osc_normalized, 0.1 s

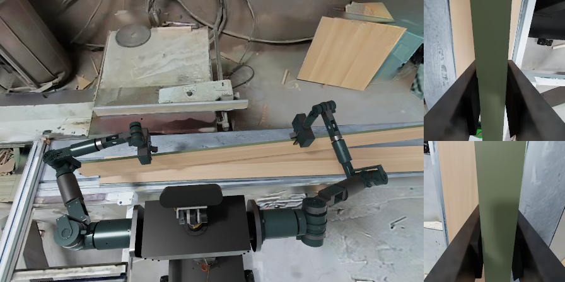R 459 -531 183, -2 4 -100, 100 8 -2, 15. L 400 247 221, -2 3 -100, -100 -8 2, 15. Camera -120 -41 1328, 47 -3 -88, -6 -100 0

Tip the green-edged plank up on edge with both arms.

[0.022, -0.003, 0.000, 0.000, -0.005, -0.006, 1.00, 0.034, 0.001, 0.000, 0.009, -0.005, -0.006, 1.00]
